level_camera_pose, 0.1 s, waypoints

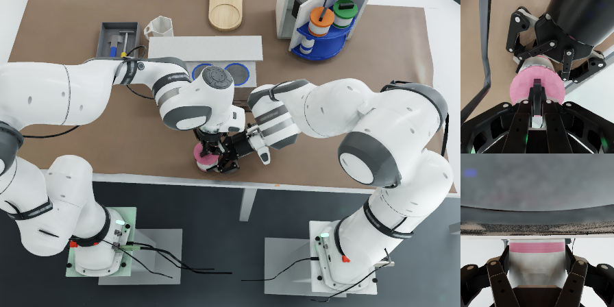R -69 1076 407, -87 41 -26, 28 -1 -96, 71. L -61 998 410, -12 99 -11, 68 0 -73, 10. Camera 1094, 1 93 37, 100 -1 0
R483769352413541474528499404071 L485749353488599489568500427010

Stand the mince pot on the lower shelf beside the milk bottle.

R483768351412541475528500404031 L484749352488599490568500427000
